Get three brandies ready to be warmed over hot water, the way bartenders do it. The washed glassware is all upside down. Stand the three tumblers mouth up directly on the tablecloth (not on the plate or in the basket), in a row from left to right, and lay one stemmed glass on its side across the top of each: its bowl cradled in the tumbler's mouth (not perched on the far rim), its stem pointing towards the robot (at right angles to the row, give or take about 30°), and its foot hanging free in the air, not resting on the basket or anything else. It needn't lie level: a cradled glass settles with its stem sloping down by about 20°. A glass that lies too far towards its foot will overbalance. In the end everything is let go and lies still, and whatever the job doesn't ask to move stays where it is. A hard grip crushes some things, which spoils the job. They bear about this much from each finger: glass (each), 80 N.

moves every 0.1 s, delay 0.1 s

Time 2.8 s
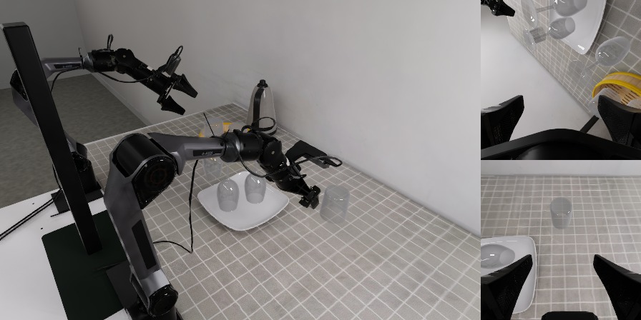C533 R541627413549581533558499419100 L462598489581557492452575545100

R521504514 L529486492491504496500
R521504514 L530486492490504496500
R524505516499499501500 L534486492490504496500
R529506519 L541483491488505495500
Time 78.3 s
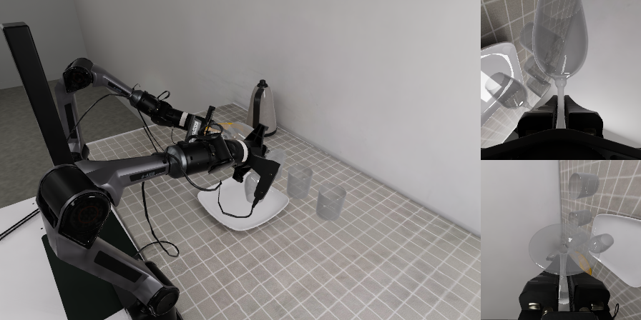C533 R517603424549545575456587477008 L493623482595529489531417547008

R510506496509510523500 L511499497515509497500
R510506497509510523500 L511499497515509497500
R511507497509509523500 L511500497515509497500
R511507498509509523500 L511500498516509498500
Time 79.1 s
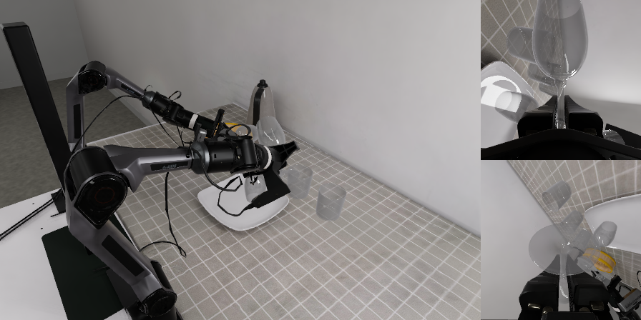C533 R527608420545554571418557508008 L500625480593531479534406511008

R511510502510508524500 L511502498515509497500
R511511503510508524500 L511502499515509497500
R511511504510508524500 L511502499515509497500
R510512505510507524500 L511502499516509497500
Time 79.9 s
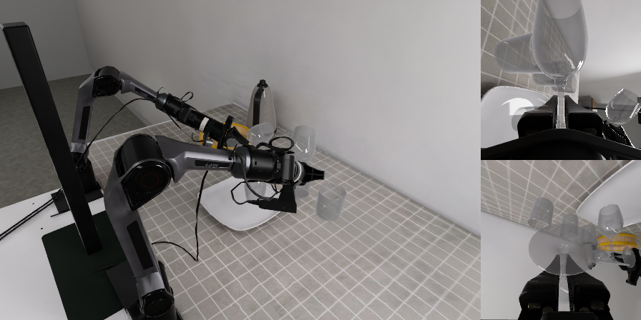C533 R539618421533560573407509534008 L507630479589535470527407474008

R511514509511506525500 L511505499515509496500
R511514511511506525500 L511505499515509496500
R511515512511505525500 L511505500515509496500
R512516513512505525500 L511505500515509496500
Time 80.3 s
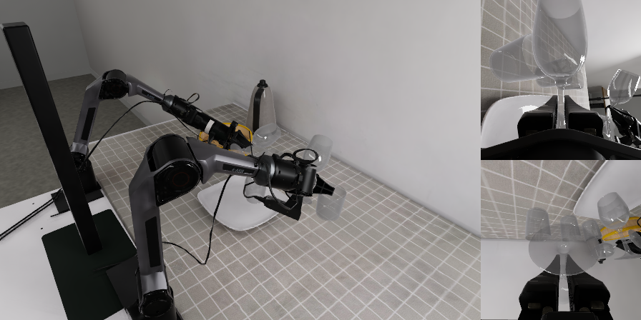C533 R545625423525560576411482543008 L511634478586537466521412458008

R513517514512505525500 L511506500515509496500
R511515514511504523500 L511505500514509496500
R506508511509502517500 L508502501510506497500
R504505511508501514500 L506500501508505497500
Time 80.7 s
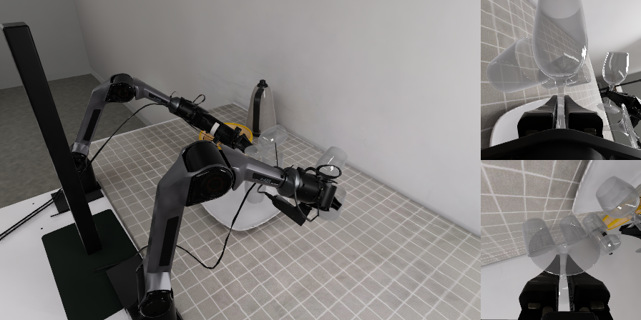C533 R551633426517557580422458546008 L514637477584540462513419443008

R503503510508501513500 L505499501506504497500
R502503510507501512500 L504499501506503497500
R501502509507500511500 L504499502505502498500
R500500508506500509500 L504498502504502498500
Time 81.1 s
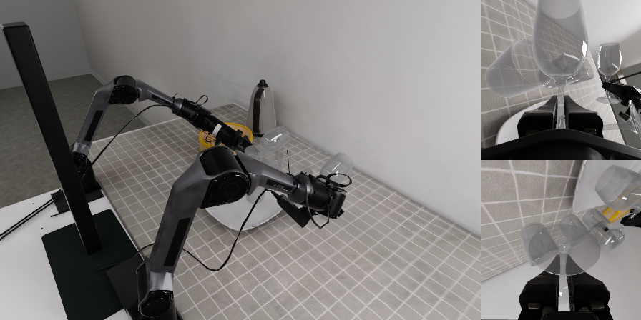C533 R554637428513555582429447547008 L515639477583541461509422438008

R498497506506499507500 L503497502503501498500
R497497506505499507500 L502496502503501498500
R498497506505499507500 L503496502503501498500
R498498506506499508500 L503497502503501498500
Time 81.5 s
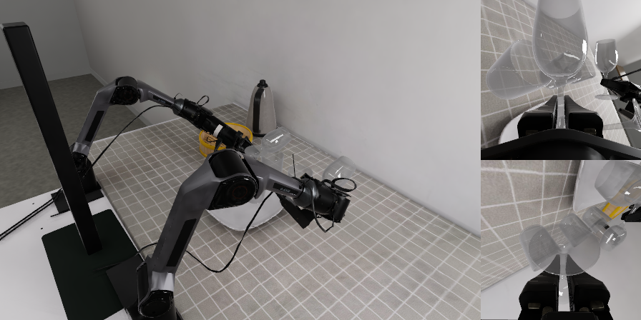C533 R555639429511554584433442546008 L516639477582541460507424436008

R497498506506499507500 L503497502503501498500
R496495505505499505500 L502496502502500498500
R495493504504499504500 L502495502
R495491504504498503500 L502495502
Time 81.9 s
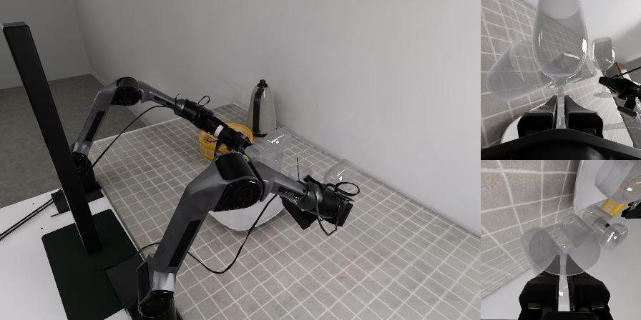C533 R556641430509553584437438546008 L516640477582542460506425434008

R494491504504498503500 L502495502
R494492503503498502500 L501495502
R494493503503498502500 L501495501
R495494503503499502500 L501496501
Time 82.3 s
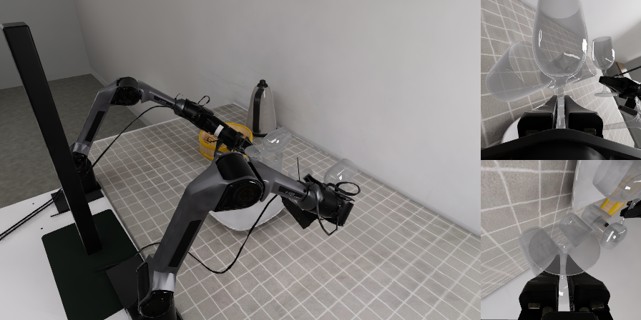C533 R556640430508552585437437545008 L516640477582541460505425434008

R497494502 L501497501
R498496501 L501497501
R499498500 L500497501
L500498501
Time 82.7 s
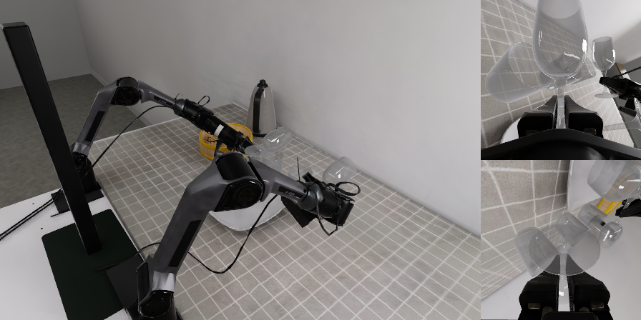C533 R555639431507550586438435543008 L516639477582541460505425434008

hold
hold
hold
hold
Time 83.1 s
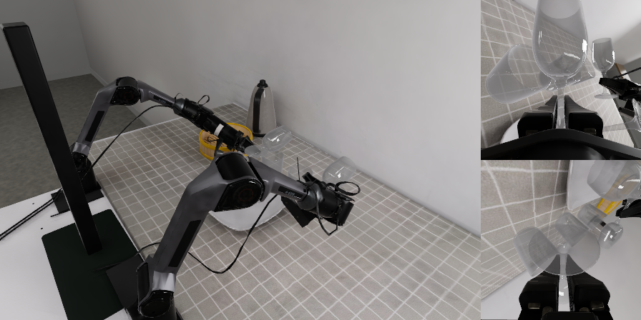C533 R555639431507550586438435543008 L516639478582541460505425434008

hold
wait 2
R499504499 L500504500
R500507499 L500507500
R500511499 L500512500
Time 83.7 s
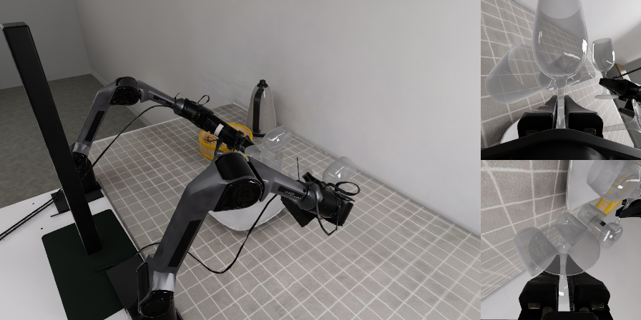C533 R555639431507550586438434543008 L517638478583540461505425434008

R501513499 L499516500
R502515499 L498519500
R502516499 L498520499
R502515499 L497518499
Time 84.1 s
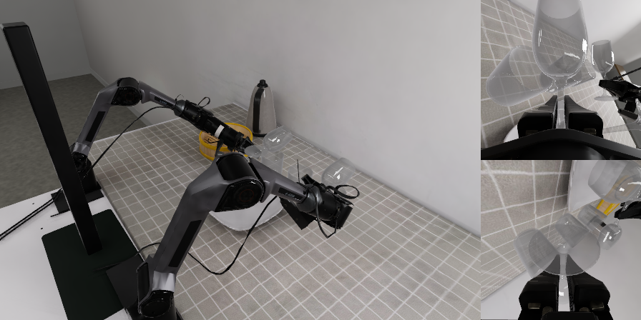C533 R555641431507549587437434542008 L517640478583539461504426433008

R502516499 L497518499
R503516498 L497518499
R503515498 L497517499
R503512498 L497515499
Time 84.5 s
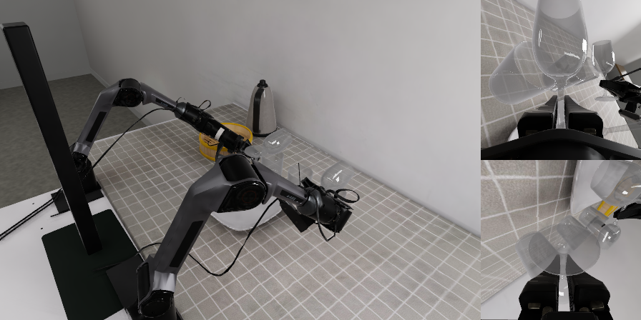C533 R554643431506549587437434542008 L517643478583539461504426433008

R502510499 L497512498
R502509499 L497510498
R502509499 L497510498
R503509499 L497510498
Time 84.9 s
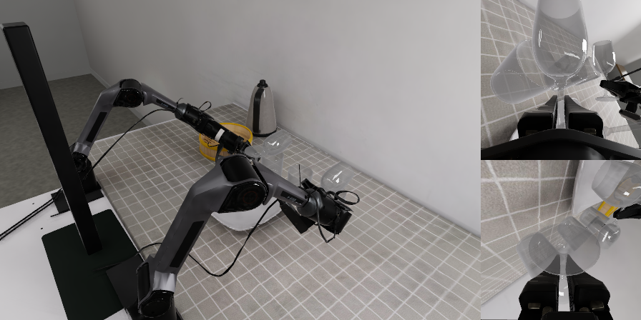C533 R554644431507549587437434542008 L517644478583540461504426433008

R502507499 L497508498
R501504500 L498505498
L499502499
hold
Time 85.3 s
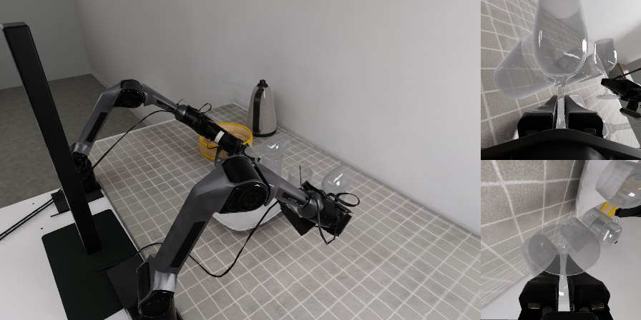C533 R555646430507550586438435543008 L516646478583541461506426433008

hold
hold
R500500500500499500525 L501500498
R500500500500499500525 L501502497
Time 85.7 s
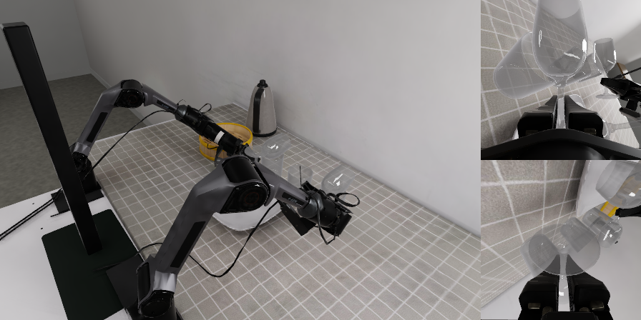C533 R555646430507550586438435543012 L516646478582541461505425434008

R500500500500499500515 L501501497
L501501498
L501501499501500500525
L500501499501500501525
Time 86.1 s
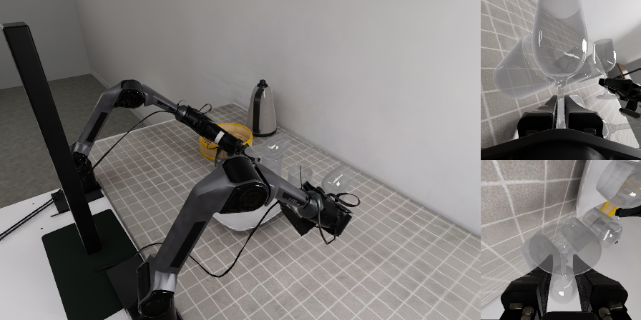C533 R555646430507550586438435543032 L516646478583540461505425434013

L500501499501500501514
hold
hold
hold
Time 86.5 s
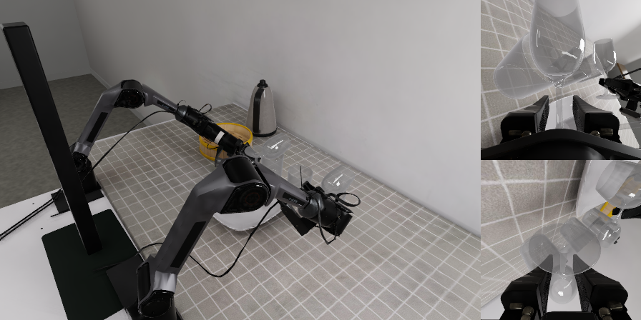C533 R555646430507550586437435542032 L516646478583541461505425434031

R500496495
R501492490
R502484479
R502476472500500499500
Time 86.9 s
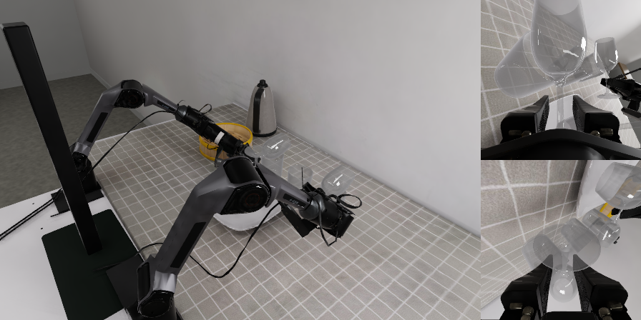C533 R555646428506550586438434543032 L516647478582542461506426433031

R499473474498499494500 L497495503
R495474480495497489500 L493493506
R490479489492495484500 L484487512
R486484494490493481500 L475484517
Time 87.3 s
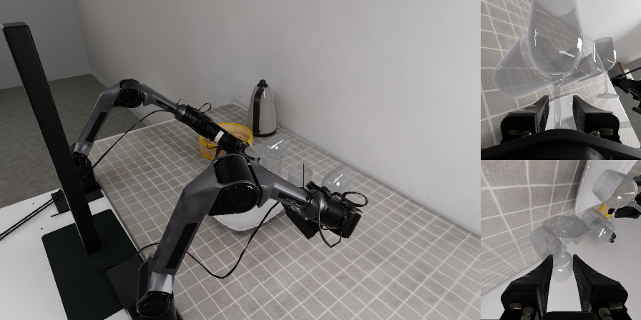C533 R556638420508552585433440543032 L515645478582542461505426433031

R487489497490493479500 L470482524499499500500
R488491498490494479500 L468480527498497500500
R490494499492495483500 L474485521498497500500
R491494499492495485500 L474485522499496500500
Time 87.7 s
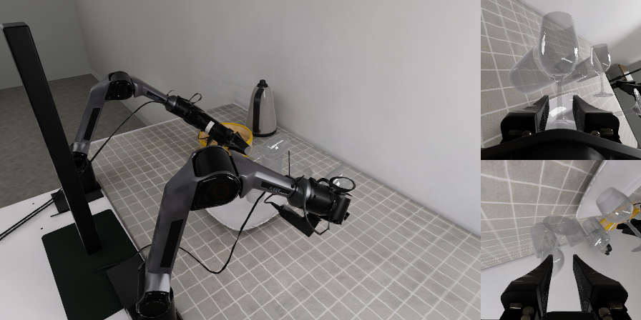C533 R552634419513558580419460542032 L507639485583541463507426433031

R491494499492495485500 L472485524499494499500
R491493499492495484500 L471484525499493499500
R490493499492494483500 L471483528499492499500
R489493499492494483500 L471482529499492498500
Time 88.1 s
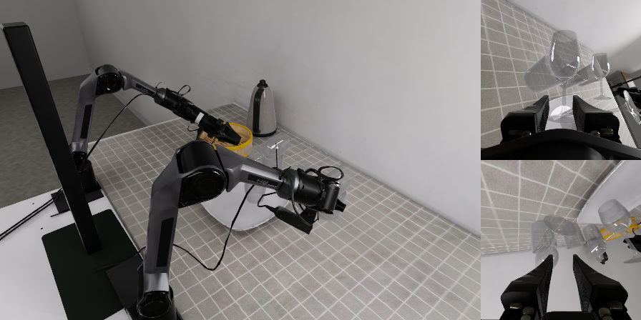C533 R549632418516562577411475539032 L499633493586541469511426433031

R490494499492494484500 L473484526499492498500
R489493498491493482500 L477487521499494498500
R487492498490492480500 L480489517499495499500
R485492498490491478505 L487493510499497499500
